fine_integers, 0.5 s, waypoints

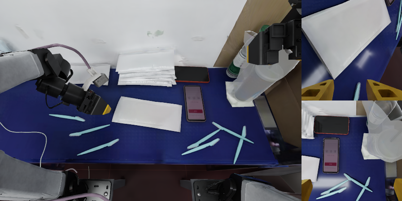R 283 -271 300, 47 1 -88, 2 -100 0, 94. L 256 159 84, -9 -70 -71, -54 -57 62, 35. Camera 52 -1 541, 45 1 -89, 0 -100 -1
28287,-27149,29957,-30430,-221,-7560,9400,25595,15938,8426,22580,-7086,1768,3509

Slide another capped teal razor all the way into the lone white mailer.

28300,-27136,29987,-30423,-224,-7581,9400,23413,19967,8936,20934,-14559,4888,3558
